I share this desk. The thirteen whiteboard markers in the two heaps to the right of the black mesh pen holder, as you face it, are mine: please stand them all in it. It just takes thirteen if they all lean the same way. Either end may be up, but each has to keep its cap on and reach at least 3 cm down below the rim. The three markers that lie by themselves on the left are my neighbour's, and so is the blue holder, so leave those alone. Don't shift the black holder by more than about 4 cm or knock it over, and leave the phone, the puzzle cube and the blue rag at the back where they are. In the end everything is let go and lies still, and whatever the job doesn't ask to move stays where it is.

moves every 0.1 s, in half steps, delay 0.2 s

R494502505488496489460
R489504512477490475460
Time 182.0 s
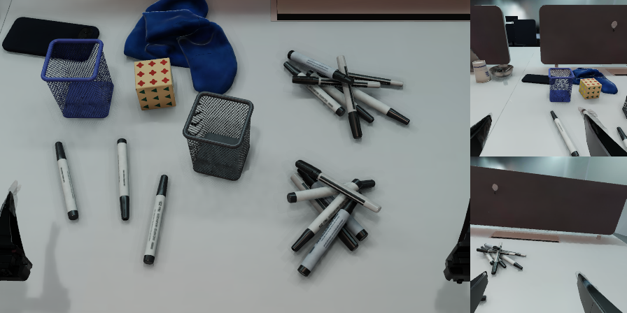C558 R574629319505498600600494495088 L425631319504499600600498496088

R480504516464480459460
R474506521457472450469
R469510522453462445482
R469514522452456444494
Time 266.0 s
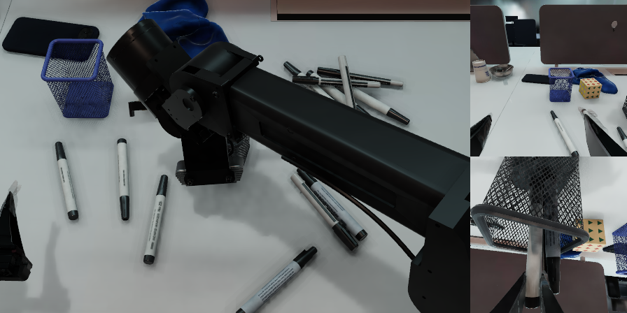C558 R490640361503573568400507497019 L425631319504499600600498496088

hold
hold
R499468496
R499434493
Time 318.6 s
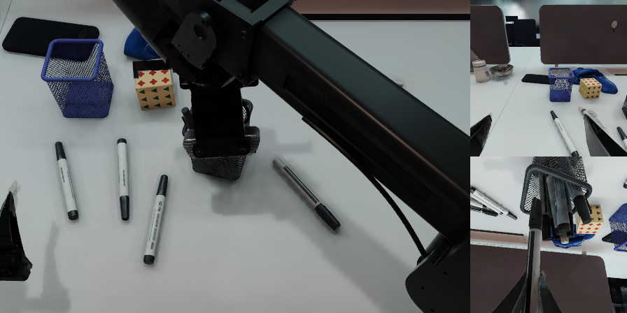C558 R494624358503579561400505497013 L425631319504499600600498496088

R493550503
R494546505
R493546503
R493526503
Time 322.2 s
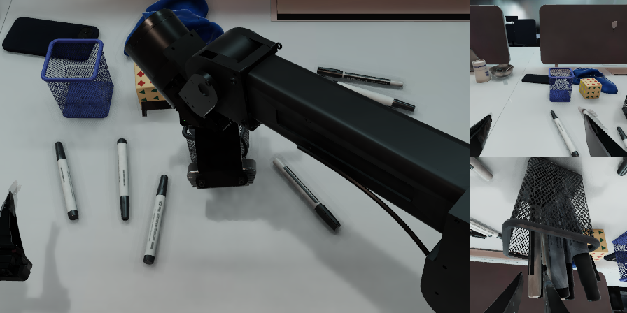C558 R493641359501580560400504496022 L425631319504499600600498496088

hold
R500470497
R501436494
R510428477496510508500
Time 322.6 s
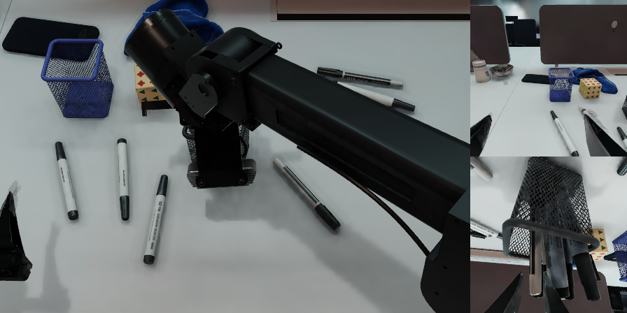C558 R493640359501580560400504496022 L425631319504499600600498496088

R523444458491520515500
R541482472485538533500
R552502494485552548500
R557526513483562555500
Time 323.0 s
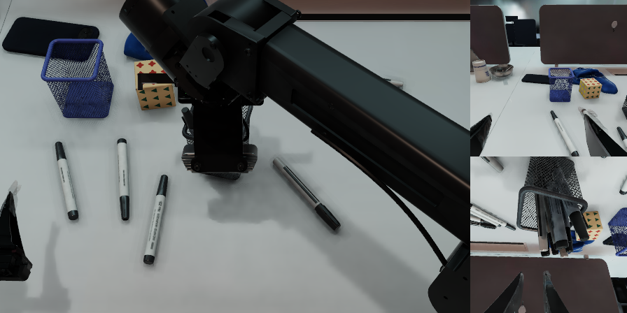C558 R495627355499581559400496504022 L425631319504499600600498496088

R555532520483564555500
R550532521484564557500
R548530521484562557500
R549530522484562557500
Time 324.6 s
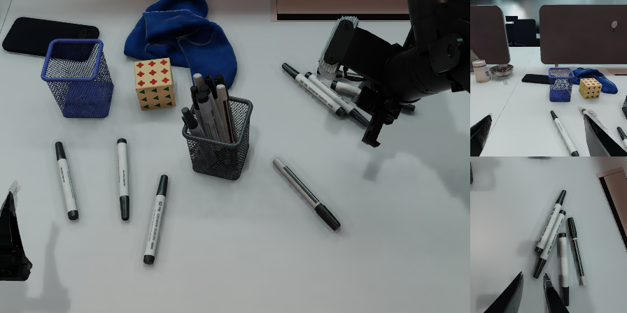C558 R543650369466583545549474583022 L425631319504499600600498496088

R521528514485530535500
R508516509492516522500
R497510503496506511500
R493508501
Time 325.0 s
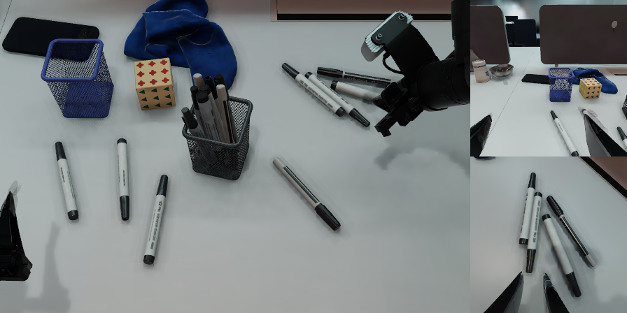C558 R551656372460578547572496569022 L425631319504499600600498496088

R494508499
R494508499
R494508499
R494508499
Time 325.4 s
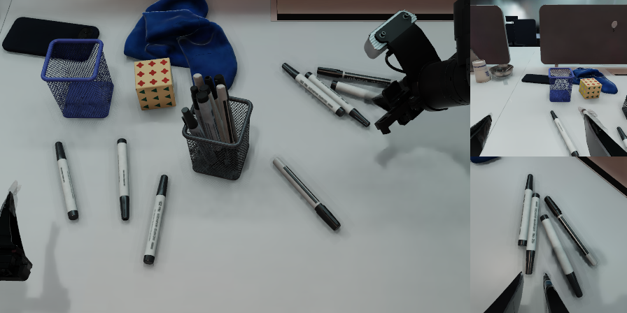C558 R551656372459578547574498567022 L425631319504499600600498496088

R496506498
R496504498
hold
hold
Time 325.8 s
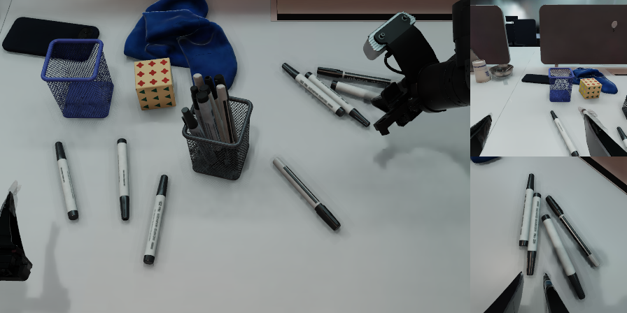C558 R550657372458578547574499568022 L425631319504499600600498496088

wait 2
R490526500501504502500
R481552502501508502500
R481556508501508502500
R487546516503508500500
R489534522504506499500
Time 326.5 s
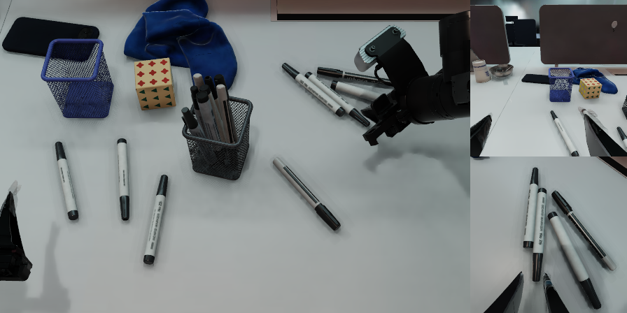C558 R547663372457577547575501567022 L425631319504499600600498496088

R492534522
R496520514502502496478
R502504509503502497478
R505502503500502497487
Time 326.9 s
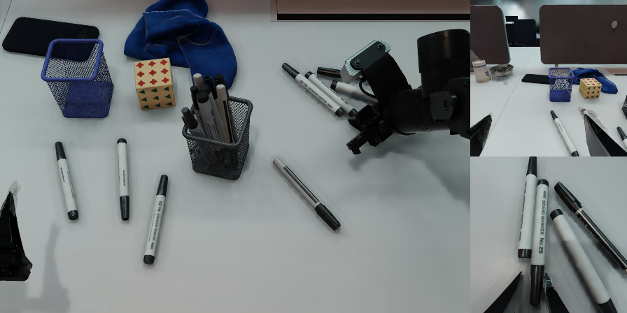C558 R544670374458576549576501565018 L425631319504499600600498496088

R505502503500502497487
R505502503500502497487
R505502503
R507504502
R510470497
R512438493
R505414481508484481490
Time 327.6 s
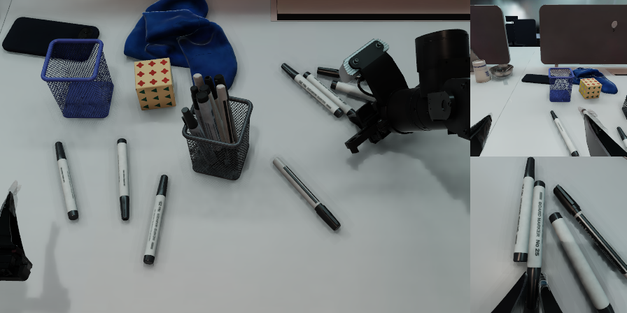C558 R544670374458576549576501565013 L425631319504499600600498496088

R494406474516468466490
R488422463521456452490
R482434458523448446490
R484440459525444441490
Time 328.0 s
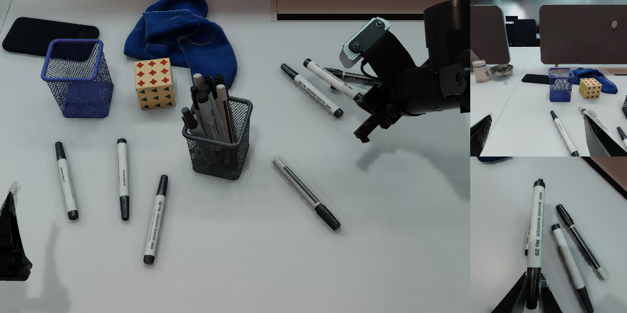C558 R544656371462579549568488573013 L425631319504499600600498496088

R484442461525442441490
R483444463525442441490
R480446462525440441490
R477448462523440440490
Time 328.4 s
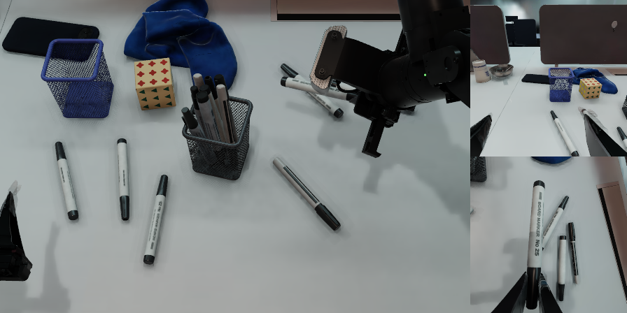C558 R538644364472583549529459586013 L425631319504499600600498496088

R474448465522442441490
R471450464522442441490
R469450466522442441490
R466452468521442440490
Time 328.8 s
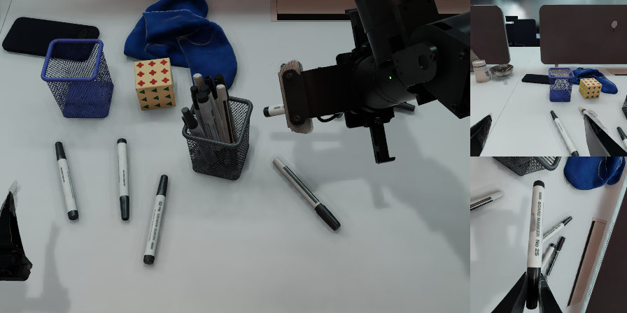C558 R531635357481584552478445581013 L425631319504499600600498496088

R464454468521442440490
R461456467521444440490
R459460469519444438490
R456460471519446438490
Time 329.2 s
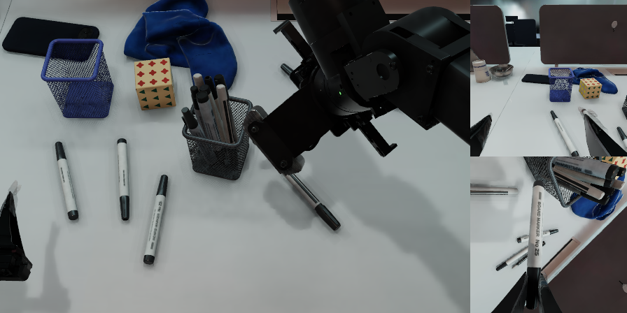C558 R521627351489582557433452556013 L425631319504499600600498496088

R456464471518446436490
R459464474516450438490
R461464475518452439490
R474470480515462449490
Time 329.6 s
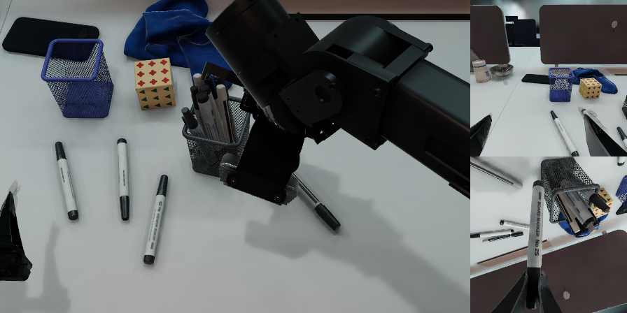C558 R510620344495577563405477521013 L425631319504499600600498496088

R483476485513472459490
R497484497507486474490
R507490502504496486490
R513494503504500492490
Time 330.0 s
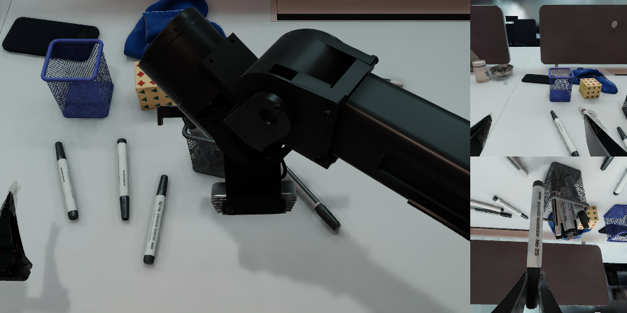C558 R502616340499573568400501497013 L425631319504499600600498496088

R511494504503502495490
R511494504503502495490
R511494504503502495490
R511494504503502495490
R511492504503502495490
R511494504503502495490
R507494502
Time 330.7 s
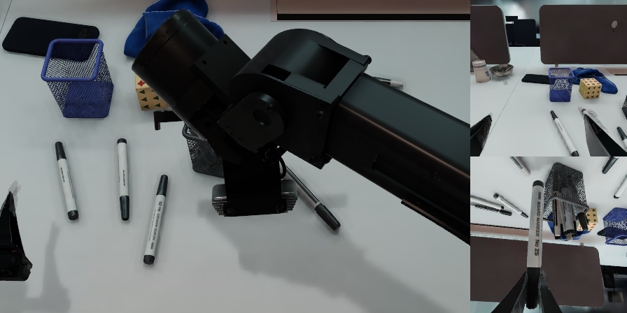C558 R502616340500573568400504495013 L425631319504499600600498496088

R507496502
R507496502
R507496502
R507496502
R507496502
R506496501
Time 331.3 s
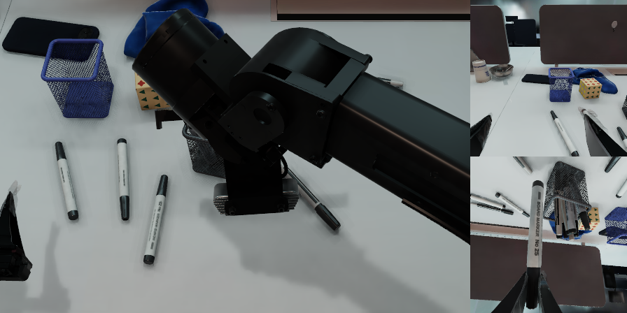C558 R503615340501573569400505496013 L425631319504499600600498496088

R503498500
hold
hold
hold
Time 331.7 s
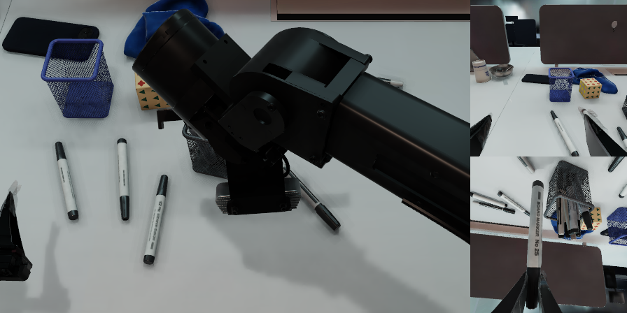C558 R503615340502572569400506496013 L425631319504499600600498496088

R474500516
R448504532
R436510542
R436512542497500497490
R450506540
R465506539
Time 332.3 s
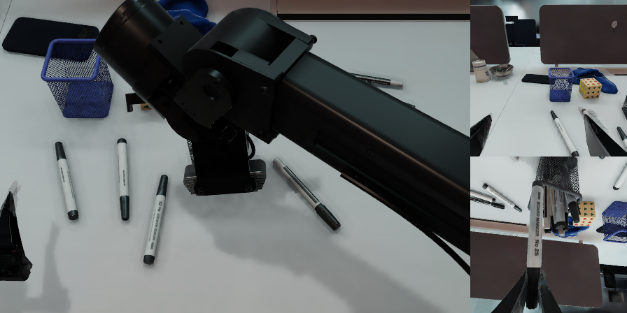C558 R494616347502572570400506496013 L425631319504499600600498496088

R476508537
R479514538
R486532521
R493546503
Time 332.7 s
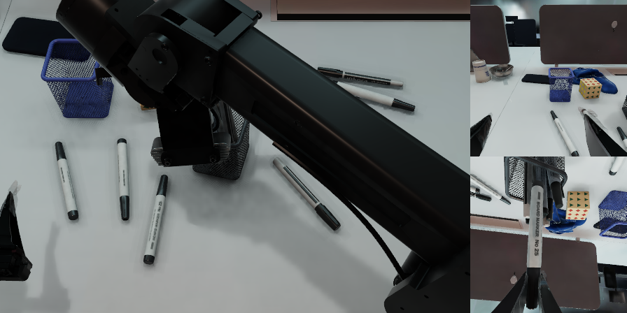C558 R486616355503571570400507497013 L425631319504499600600498496088

R492552496
R489544496502498506490
R487544497503498507490
R489546496502498506490
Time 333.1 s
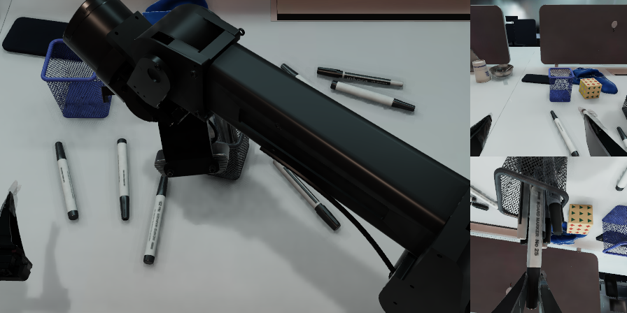C558 R486627356505573568401510497013 L425631319504499600600498496088

R489544499502498506490
R490540500502498506490
R491518502502500506490
R491500502502500506490
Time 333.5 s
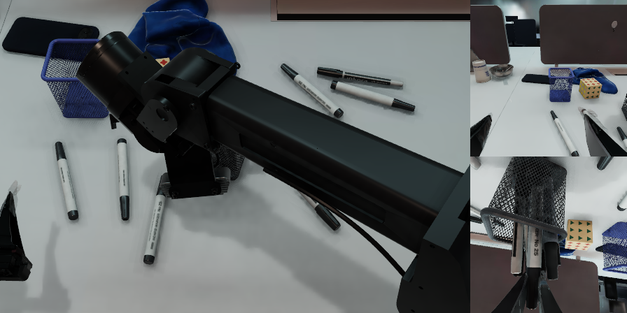C558 R486638356505573568401511496013 L425631319504499600600498496088

R493492501501500507490
R493492501502500506490
R494494499
R494494499
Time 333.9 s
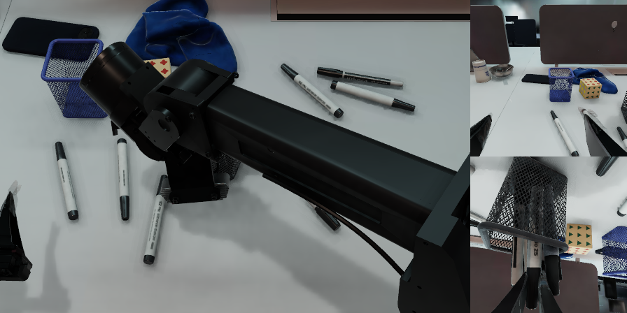C558 R486640356505573569401510496013 L425631319504499600600498496088

R494494499
R494492499
R494492499
R496494498
R497492500
R494492499
R494492499
R497492500
R496492498
R494492499
R496494501
R496492498
R494492499
R496492501
R496492498
R496492498
R494492499
R496492501
R497492500
R496492498501500504514
R494492499501500504509
R494492499501500504506
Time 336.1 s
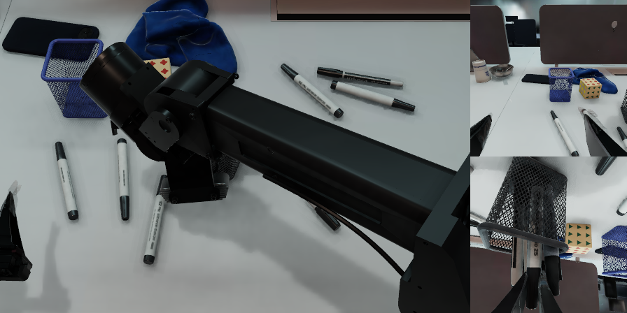C558 R485640356504572569401510496014 L425631319504499600600498496088

R497492500
R496494498
R496494498
R496462495
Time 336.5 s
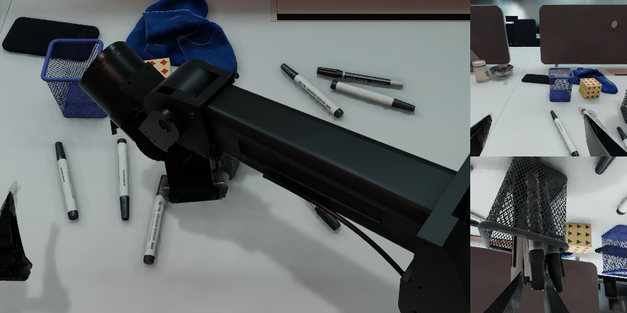C558 R485640356504572569401509496022 L425631319504499600600498496088

R497432493
R511422476493506511500
R530434460484512513500
R560468482472526525500
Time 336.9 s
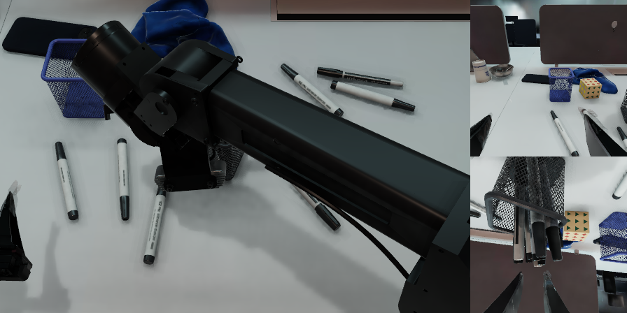C558 R485631356503572570400507497022 L425631319504499600600498496088

R581492511466536538500
R593514535463544543500
R587518538463544543500
R575518532464544545500
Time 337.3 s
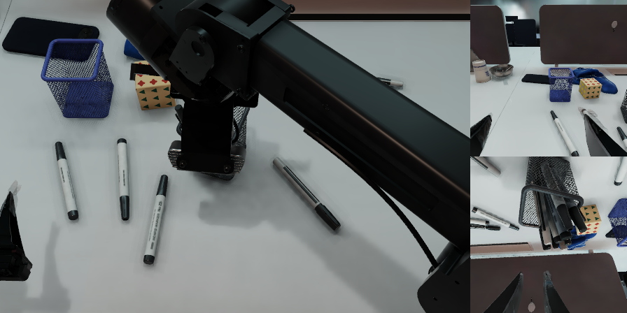C558 R497625356502582557401492515022 L425631319504499600600498496088

R571524530464544545500
R572536532464546545500
R570538533465546546500
R568538533467546548500
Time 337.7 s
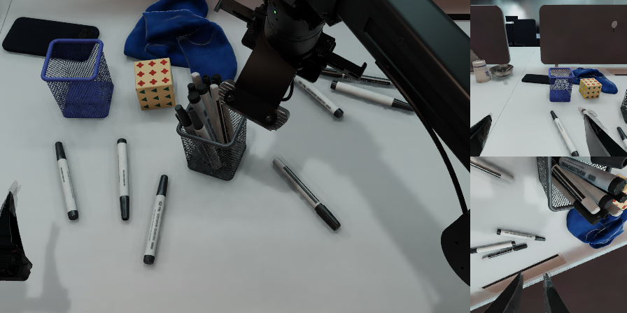C558 R515628365494592540415474547022 L425631319504499600600498496088

R566540534468546546500
R563542534468546546500
R560544533469546548500
R559546532471546550500
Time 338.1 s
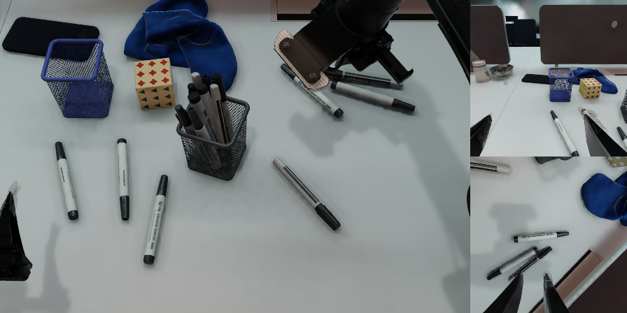C558 R532635374480594526443467575022 L425631319504499600600498496088

R557546536472546548500
R558548540473548550500
R557548539473548550500
R553544537476544550500
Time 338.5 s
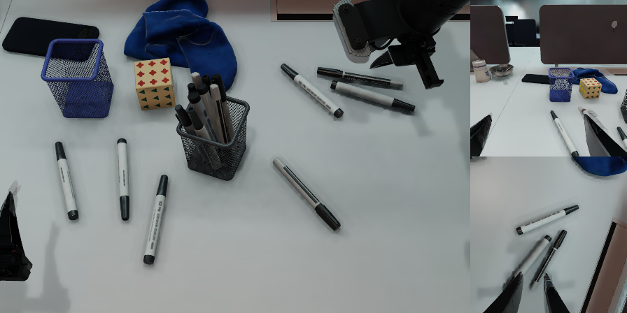C558 R547645381463591519478471593022 L425631319504499600600498496088

R550538537479542548500
R535528528484534541500
R523518522486526534500
R506502513493512523500
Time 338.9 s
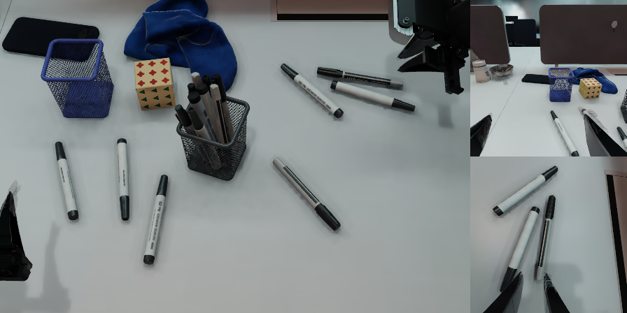C558 R561655388447582520512484598022 L425631319504499600600498496088

R488496502497504515500
R482492497499500511500
R484488500500500510500
R487482500500500510500
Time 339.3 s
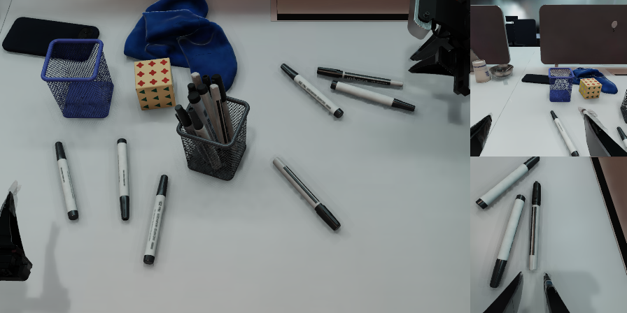C558 R565659391442579522522490597022 L425631319504499600600498496088

R487484500500500510500
R486488499499500508500
R486492496499500508500
R487492497499500508500
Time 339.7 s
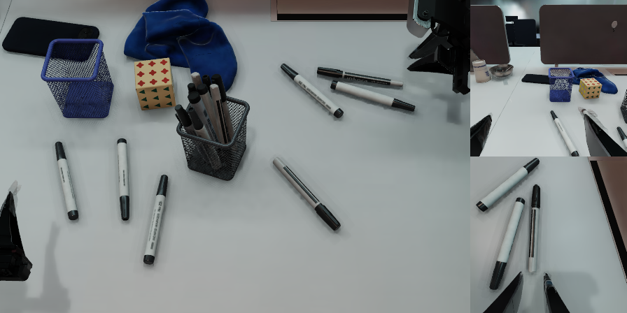C558 R565658391442578522522489597022 L425631319504499600600498496088

R489490499499500508500
R488486502501500507500
R487490497499500508500
R489494496498500510500
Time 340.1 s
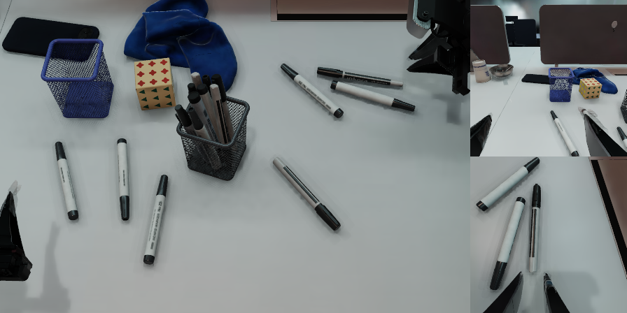C558 R565658391442578522522489597022 L425631319504499600600498496088

R487494497499500508500
R486490499499500508500
R489490499499500508500
R489488499499500508500
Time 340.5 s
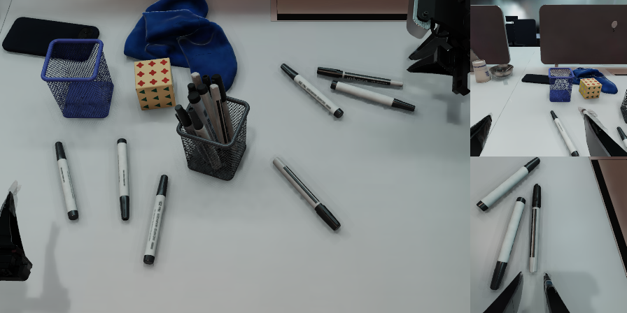C558 R565658391442578522522489597022 L425631319504499600600498496088

R487492497499500508500
R487496497499500508500
R487494497499500508500
R487486500499500508500
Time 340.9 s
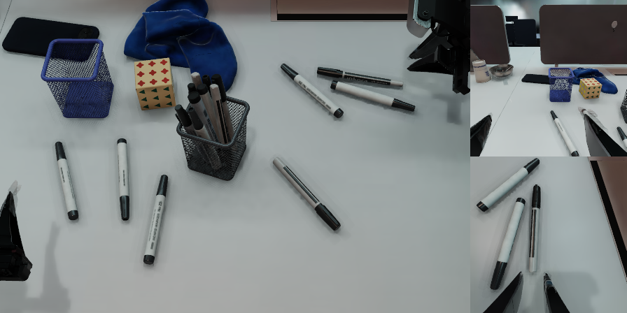C558 R565658391442578522522489597022 L425631319504499600600498496088

R487486500499500508500
R489490499499500508500
R489498496498500510500
R487496497499500508500
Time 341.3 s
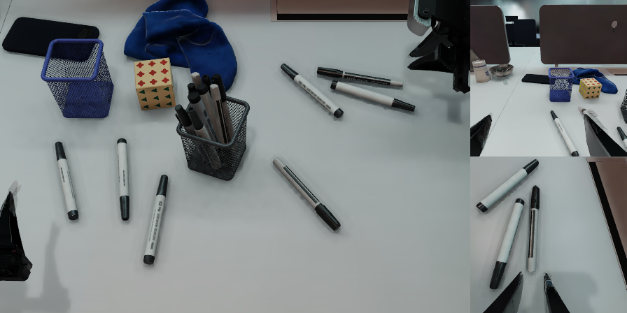C558 R565657391442578522522488597022 L425631319504499600600498496088

R486494499499500508500
R487490500499500508500
R489488499499500508500
R487490497499500508500
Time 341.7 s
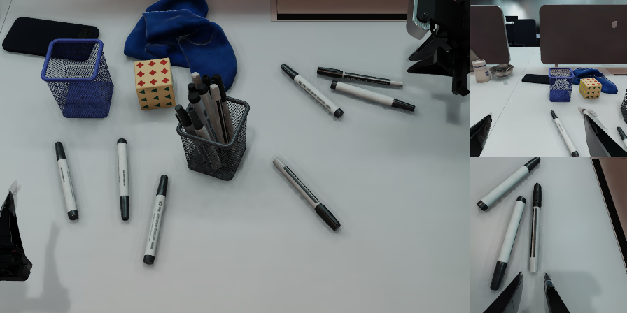C558 R565658391442578522522489597022 L425631319504499600600498496088

R487496497499500508500
R487494497499500508500
R489488499501500507500
R489486499501500507500
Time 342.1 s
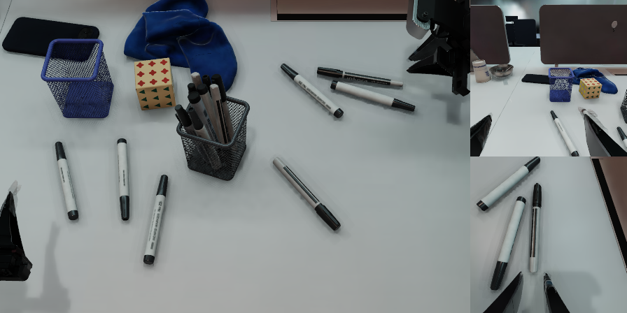C558 R565659391442578521522490597022 L425631319504499600600498496088

R489486499501500507500
R481506502497500518508
R475528505491500528508
R467540504488500530505
R466542499487500526500
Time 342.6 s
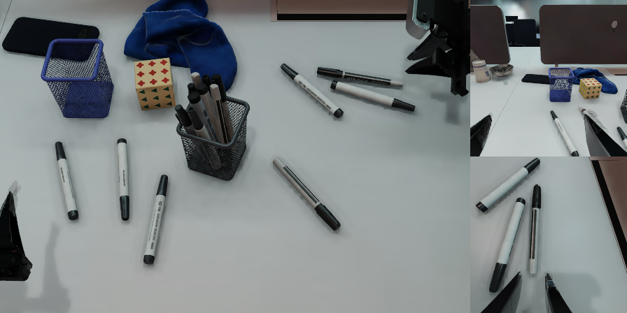C558 R564660391439576521522491597027 L425631319504499600600498496088

R466528502492502519500
R464522506496502514500
R471510505496500511470
R478498502498500510470
